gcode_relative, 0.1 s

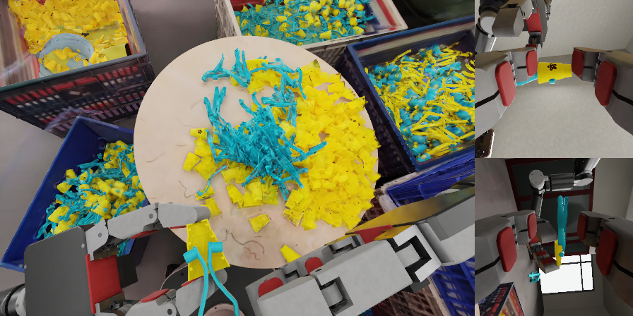R 310 -35 413, -30 95 5, 15 -1 99, 67. L 370 21 394, 22 -89 41, 97 24 0, 51. Camera 393 9 668, 27 -10 -96, -7 -99 9

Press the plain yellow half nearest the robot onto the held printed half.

T1 G91 G1 X0.7 Y-13.8 Z-10.3 A-1.4 B-4.2 C0.6 S81.2
T2 G91 G1 X0.0 Y0.0 Z0.0 A0.0 B0.0 C0.0 S50.8
